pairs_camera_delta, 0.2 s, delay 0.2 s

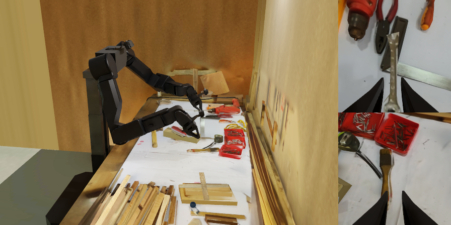R 149 122 1709, 61 73 31, 8 33 -94, 21. L 208 -22 2192, 47 78 41, 20 35 -91, 25. Camera 807, 0 -94 -34

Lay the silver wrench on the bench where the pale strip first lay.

R: position x=+0 y=+0 z=+0 grip=+1 | L: position x=-25 y=-29 z=+53 rotation rx=-0.6 ry=+6.9 rz=+0.8 grip=-25
